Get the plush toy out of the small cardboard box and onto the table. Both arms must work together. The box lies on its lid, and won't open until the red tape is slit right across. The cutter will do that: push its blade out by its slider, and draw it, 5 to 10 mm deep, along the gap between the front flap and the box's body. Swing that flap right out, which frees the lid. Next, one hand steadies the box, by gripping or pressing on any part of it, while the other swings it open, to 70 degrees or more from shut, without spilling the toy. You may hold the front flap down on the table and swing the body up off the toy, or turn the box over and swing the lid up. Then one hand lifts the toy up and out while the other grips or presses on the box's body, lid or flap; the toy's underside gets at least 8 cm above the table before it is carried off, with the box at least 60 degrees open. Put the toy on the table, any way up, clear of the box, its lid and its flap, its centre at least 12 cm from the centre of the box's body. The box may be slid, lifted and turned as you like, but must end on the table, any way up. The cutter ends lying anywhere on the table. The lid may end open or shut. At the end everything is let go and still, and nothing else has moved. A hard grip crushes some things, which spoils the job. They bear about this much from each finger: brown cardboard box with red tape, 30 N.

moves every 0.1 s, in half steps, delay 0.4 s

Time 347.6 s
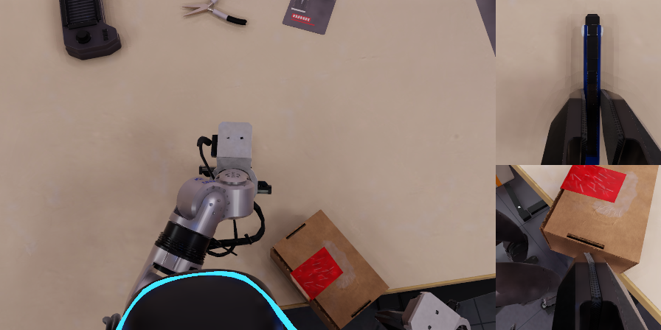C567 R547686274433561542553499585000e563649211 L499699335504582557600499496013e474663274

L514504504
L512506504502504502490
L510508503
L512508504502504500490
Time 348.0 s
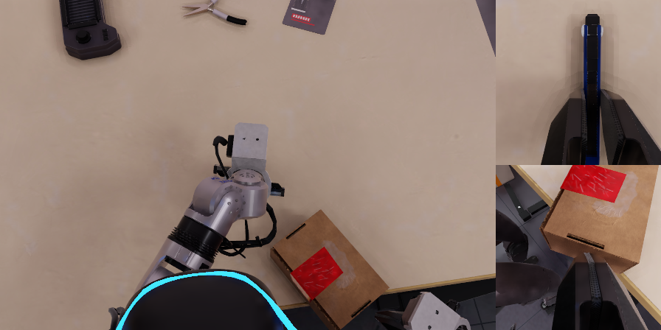C567 R547686274433561542553499585000e563649211 L504701335506582557600499491013e477660275

L510506503
L506502503502504502520
L502502500500502502520
L500500500500502502516
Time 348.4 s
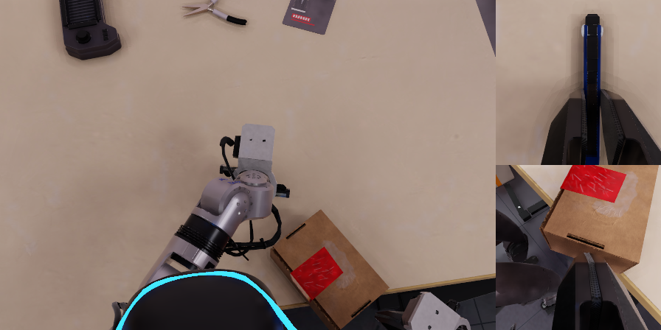C567 R547686274433561542553499585000e563649211 L506703336507582557599499489013e478659276

hold
hold
hold
hold
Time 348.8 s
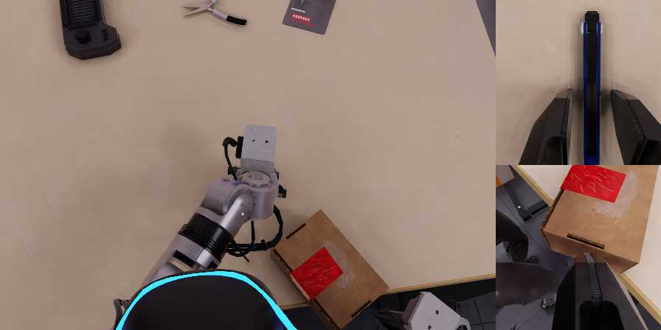C567 R547686274433561542553499585000e563649211 L507704336508582557599498488031e479658276

hold
hold
hold
hold
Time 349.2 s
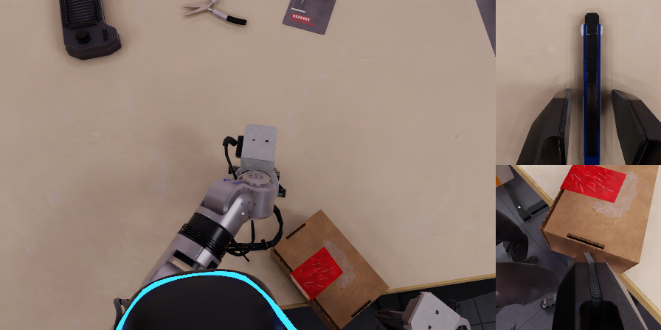C567 R547686274433561542553499585000e563649211 L507703336508582557599499488032e478658276

L503476496500506498500
L503450492502512498500
L510448485503528494500
L509466477503538492500
L514482472503546490494
L518486470503550490494
L521486469504550488493
L519488466504550488500
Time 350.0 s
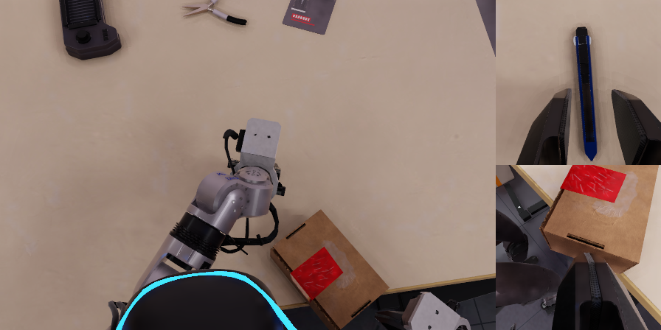C567 R547686274433561542553499585000e563649211 L507697335514581558597499478032e476659276

L521490465502550488495
L521488465502550488500
L519488468504548488495
L520484471504548486500
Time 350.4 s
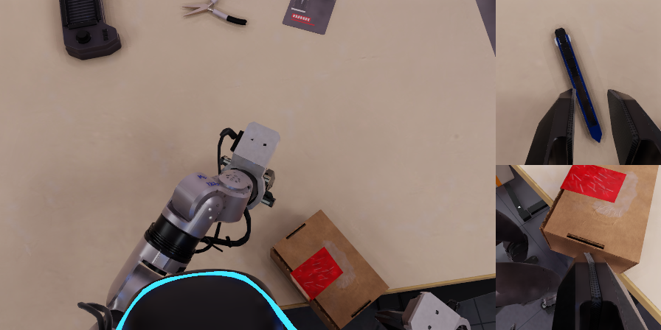C567 R547686274433561542553499585000e563649211 L508694332533578554587497452024e468661277

L520482473504548488495
L518482474506546489500
L514482476506546489495
L514482476506546487500
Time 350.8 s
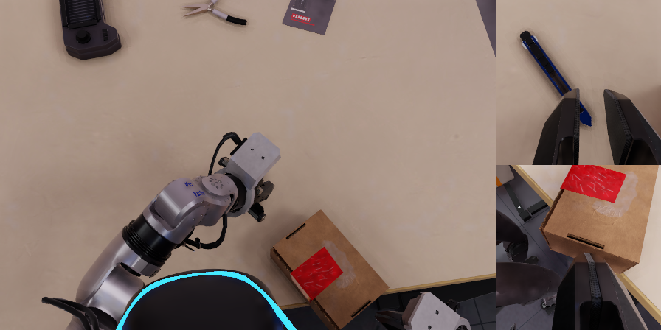C567 R547686274433561542553499585000e563649211 L511693326550575542569494428019e459660278

L511480477506546487500
L509482479506544487500
L509480481506544489500
L509480483508544489500
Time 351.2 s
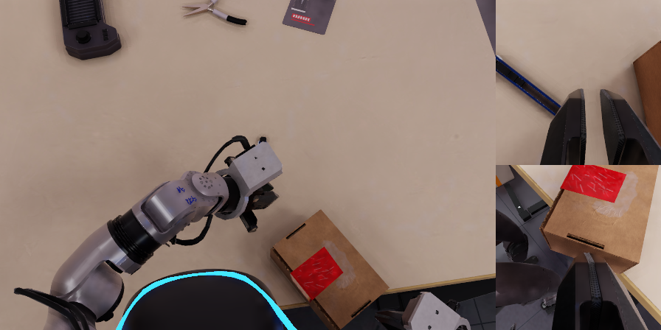C567 R547686274433561542553499585000e563649211 L513691321564572527545493411013e454657279

L506480487508540489495
L501482490506534489495
L501482492504528488500
L503482494503526490496
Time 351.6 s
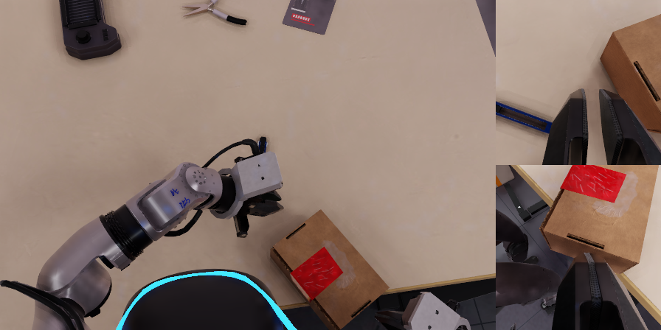C567 R547686274433561542553499585000e563649211 L516689316573567508517493402012e451654280

L505482493505526491500
L505482495505526491500
L502484498503516490500
L501486504503506492500
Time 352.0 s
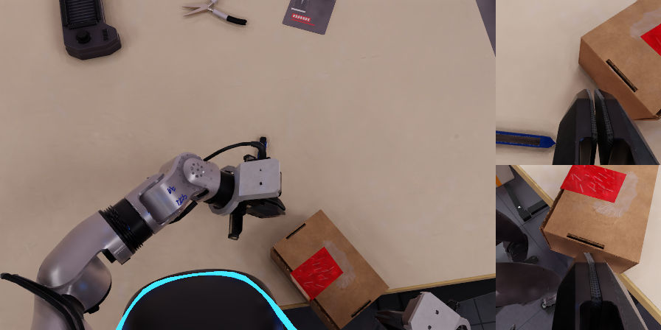C567 R547686274433561542553499585000e563649211 L517688312576564493495495400002e452652281

L499488508501500494500
L499490510
L499490510501496496500
L501488510501496494500
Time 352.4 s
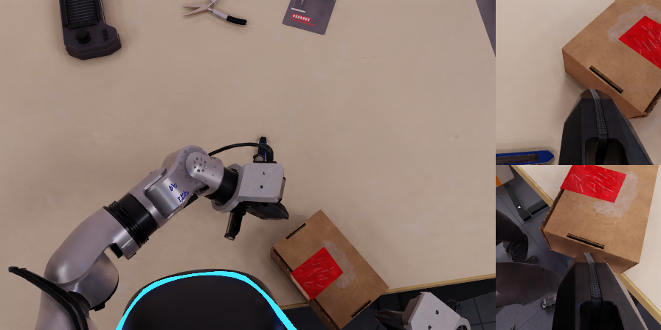C567 R547686274433561542553499585000e563649211 L518687310576562483480497402000e454652281

L501488508501496494500
L499492506
L500498502
hold
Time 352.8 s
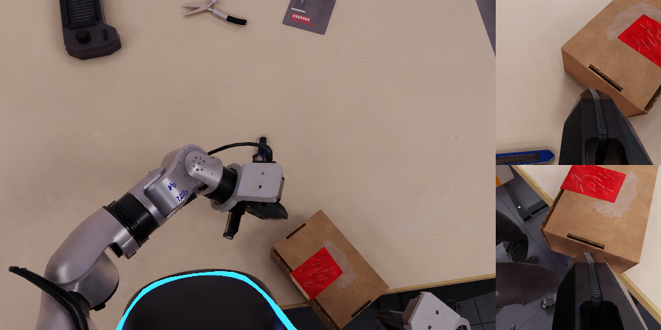C567 R547686274433561542553499585000e563649211 L517686310576562482479498402000e454652281

hold
hold
hold
R500524502495498493500 L504524499501500508500
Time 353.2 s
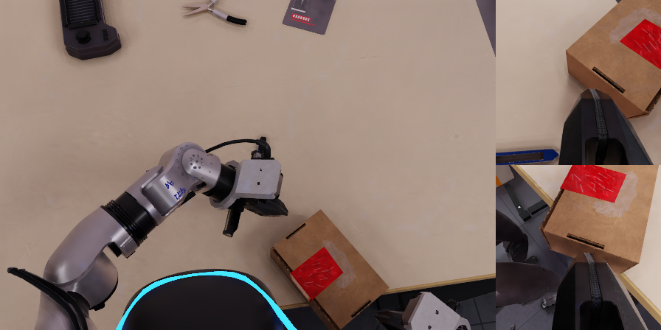C567 R547686274433561542553499585000e563649211 L517685311577561483480498402000e454652281

R499546504490498484500 L508548499504500517500
R497560506487500480500 L506566499505500523500
R495560505486500482500 L503566496504500525500
R488538510492500489500 L503544490504500517500
R486520514495498493500 L506526485503498510500
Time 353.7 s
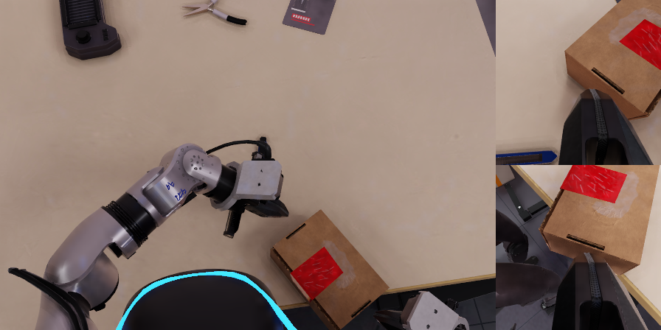C567 R546687274433562542553499585000e563649212 L518687310577562483480498402000e455652281

R483506518 L509512481
R483502518 L513508480
R478500515 L493506479
R472498512504494501500 L475506474
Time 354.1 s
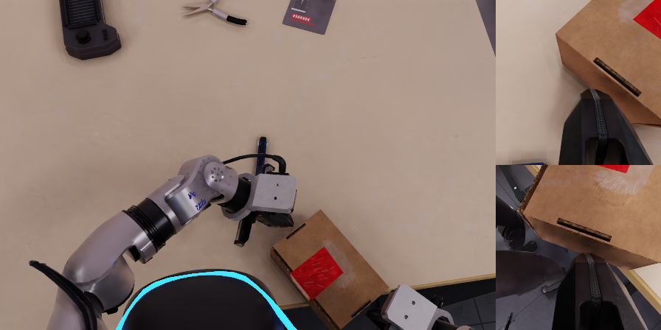C567 R546696276439570538553500585000e565651215 L520695309570569484480498402000e459654281

R456498512504488501500 L455504465496508499500
R448498513504484501500 L441500461496508499500
R454496510502486500500 L457498463496508497500
R454498512502482500500 L459496464496508497500
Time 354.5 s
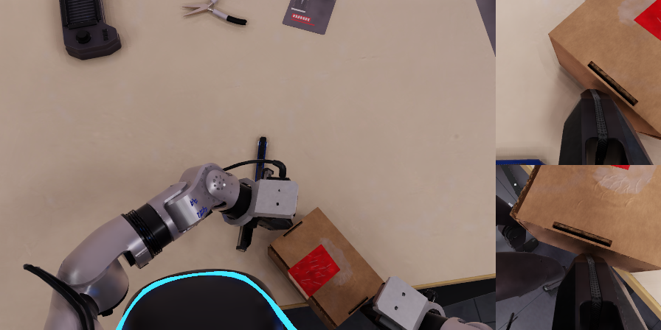C567 R544697277440572536553502585000e566652217 L519696309569572489484500401000e456654280

R447496517504478501500 L450496467497506495500
R452496513504478501500 L460494468497508495500
R449496517502478500500 L460492470499508494500
R442498522502476500500 L451492473499508494500
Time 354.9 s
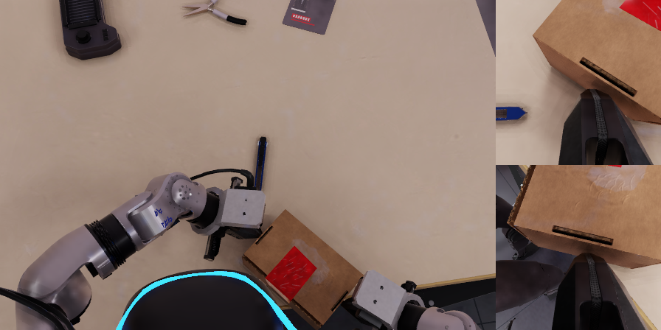C567 R537697279438572532547502588000e568654220 L507697305568573489484500401000e445655277

R447496521504478503500 L462490472499508494500
R444498522502476502500 L461490478499506494500
R437496531502470502500 L453490479499502494500
R443496528502474502500 L465490479497504492500
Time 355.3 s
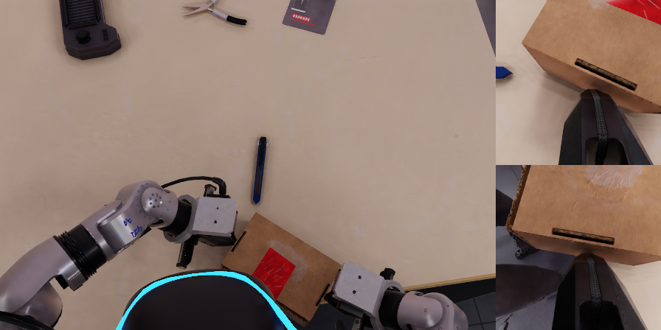C567 R530697282436572525537501593000e570656227 L496698302567573489485499401000e437654273

R446502526498476502500 L470490484499496490500
R440502536498472502500 L465488489499488490500
R443496532501474504500 L473488490499490490500
R447502531500480502500 L479488495501488490500
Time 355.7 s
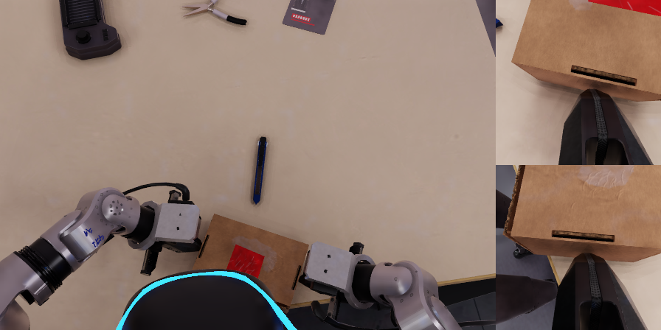C567 R521696288433572517523499597000e571660240 L484698300566575490487498401000e430652267

R444500540499482504500 L474488500501484490500
R446494539501484504500 L480488501501486490500
R450498539500488502500 L485488506503482490500
R445496547502492502500 L480488511503474490500
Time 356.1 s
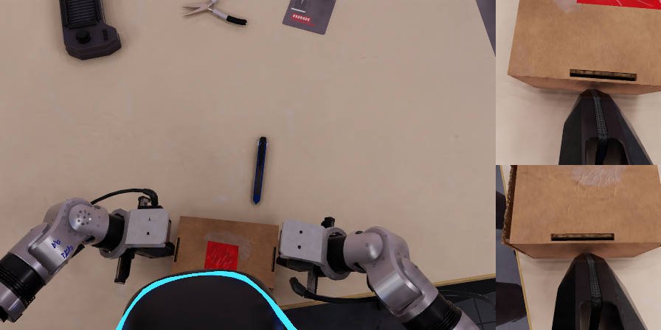C567 R513697295432572507511501599000e568663254 L475698299567574495495497400000e425650261

R454494540504494503500 L488488510503478492500
R456494542502496502500 L492488513501478492500
R448492551502494502500 L487490518503474492500e495506481
R453492546503494505500 L490492517503478492500e496508483
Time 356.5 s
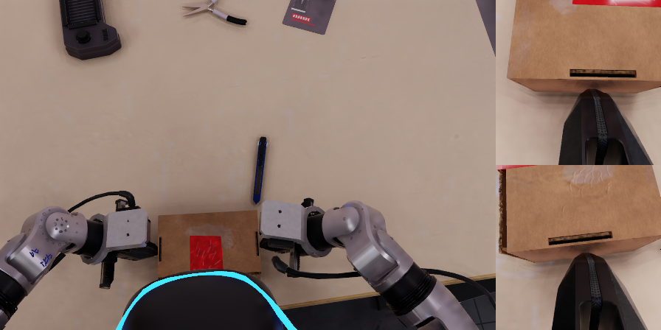C567 R506697302431573503506502600000e563664264 L468698299567574503508497400000e422648257

R453492544504492503500 L489490521503484492500
R446490551503492505500 L486488528505488495500
R451488547504494503500 L486492524503490494500
R453490548504496503500 L488492527503496494500
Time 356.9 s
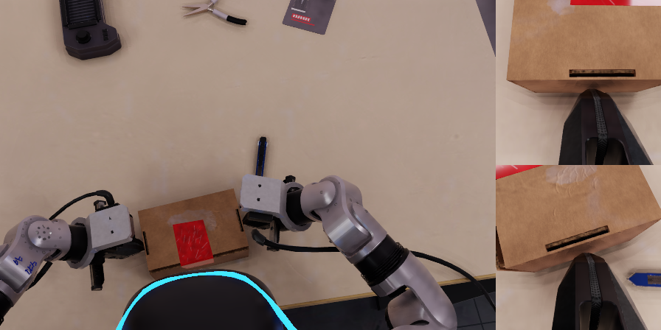C567 R500698311431573504507502600000e556665273 L463698301566574514524497403000e420647253

R448488555504498503500 L487490531503500494500
R452486550 L488492529
R452486550504506503500 L489494531
R447484557506512503500 L489494535
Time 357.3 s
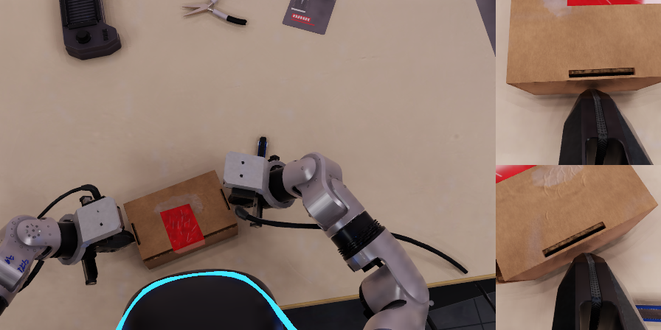C567 R495698320431573504508502600000e548664279 L459698305565573520532498405000e420648253

R452484552506512503500 L487496531
R458484540503508505500 L493496523
R458482536505506505500 L495498520
R482478542506502503500 L480496501
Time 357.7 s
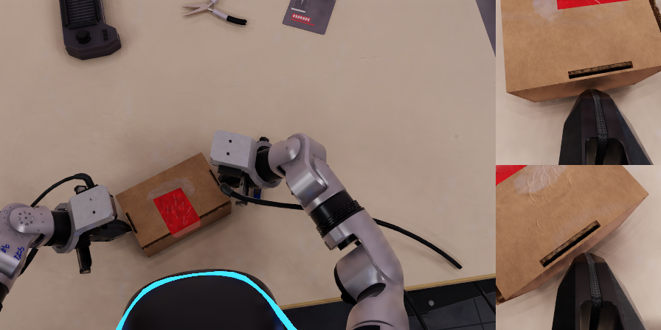C567 R489699329432573508514502599000e540661285 L457697309566572520532497405000e422649256

R506474541506496503500 L466492481
R515440535508494515500 L467454475506500485500
R518410527510498526500 L475420480508498473500
R516420514511512520500 L503420496519490481500
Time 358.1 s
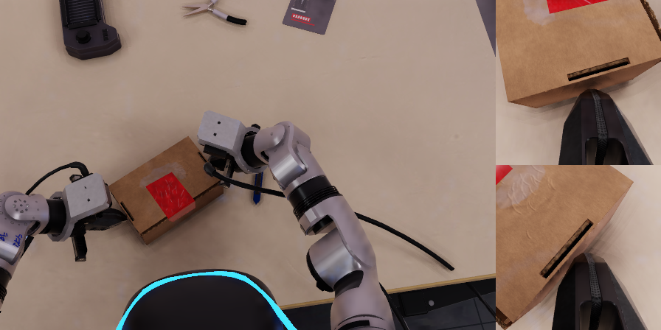C567 R485699337432572514523503597000e532657288 L455697312567572520532497405000e423650258

R508444503509524509500 L521440507527482494500
R508466497504534501500 L537462511530476504500
R510466499504536499500 L538470516529474506500
R516470500504538499500 L536484515529474508500
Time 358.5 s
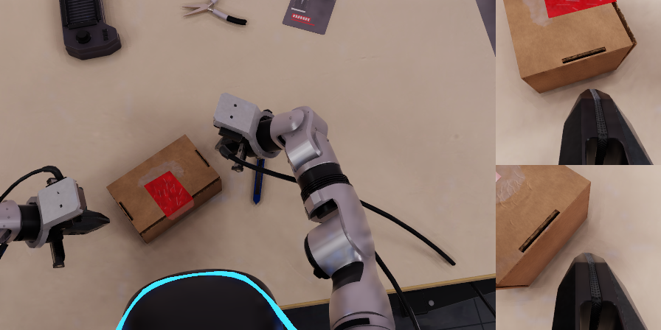C567 R490693341427566516525504597000e532654290 L450689309572566523532499405000e420647253

R522474501505540497500 L532498515529472508500
R524476501505540497500 L531510513529472510500
R522476501504540499500 L528518514529472512500
R522478501504540499500 L517516509519482511500
